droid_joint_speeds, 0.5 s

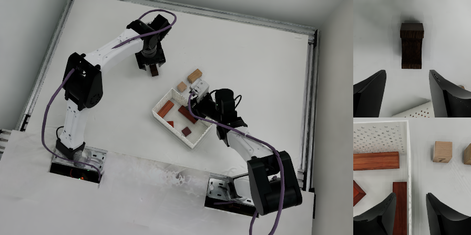R joints 25 83 29 21 -31 -17, 282 -78 86, 41 77 -49, 87 -49 -4, 36. L joints -26 129 111 -62 -14 -54, 418 110 69, 24 13 -96, 48 -88 0, 51. Camera -31 -84 998, 26 5 -96, 21 -98 0

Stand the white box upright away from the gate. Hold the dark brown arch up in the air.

[0.01, 0.00, 0.00, 0.01, 0.01, 0.00, 0.59, 0.00, 0.02, -0.10, 0.12, 0.00, -0.01, 0.41]
